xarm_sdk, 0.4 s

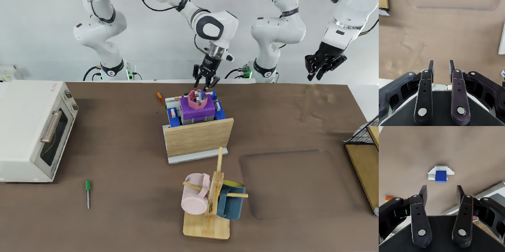R 229 45 70, 36 -35 -87, 68 73 -1, 49. L 409 430 316, 0 0 -100, 11 -99 0, 28. Camera 1031 -35 884, -58 3 -81, 1 100 2
right.set_servo_cartesian([228.6, 45.4, 70.2, -179.4, 29.9, 137.2])
right.set_gripper_position(474)
left.set_servo_cartesian([408.7, 430.2, 316.3, 179.9, -0.1, 6.2])
left.set_gripper_position(273)

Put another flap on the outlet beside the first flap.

right.set_servo_cartesian([238.6, 32.6, 42.0, -179.5, 29.9, 136.9])
right.set_gripper_position(477)
left.set_servo_cartesian([408.8, 430.4, 316.2, 179.8, 0.0, 6.2])
left.set_gripper_position(270)
